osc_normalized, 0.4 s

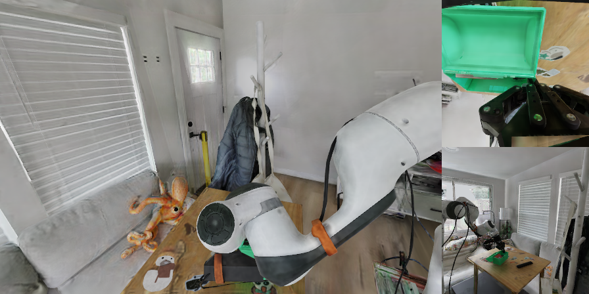R 539 96 73, 20 -56 -80, 91 41 -6, 3. Camera 321 491 578, 50 -79 -36, -86 -51 -6

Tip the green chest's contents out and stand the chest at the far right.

[0.065, 0.020, 0.057, 0.004, 0.009, 0.003, 1.00]
